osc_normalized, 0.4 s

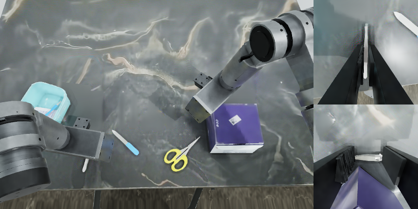R 533 -157 19, 17 7 -98, 67 -74 6, 45. L 424 116 14, 14 -3 -99, -18 -98 0, 6. Camera 280 -37 554, 43 0 -90, -1 -100 0

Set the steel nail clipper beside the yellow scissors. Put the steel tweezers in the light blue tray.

[0.010, 0.024, 0.047, 0.011, -0.009, 0.001, 1.00, -0.002, 0.011, 0.077, 0.005, 0.002, 0.001, 1.00]
